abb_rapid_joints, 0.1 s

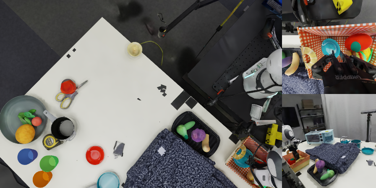R joints 23 15 9 -150 -25 159 58, 329 222 50, -2 -13 -99, 2 99 -13, 28. Camera 551 -309 1215, -10 -9 -99, -67 74 0
MoveAbsJ [23.2,15.5,9.5,-150.2,-24.9,159.2,57.9], vmax, fine, tool0;
g_MoveTo 27.9;

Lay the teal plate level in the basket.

MoveAbsJ [20.8,7.9,12.7,-154.2,-19.6,158.1,51.9], vmax, fine, tool0;
g_MoveTo 28.3;
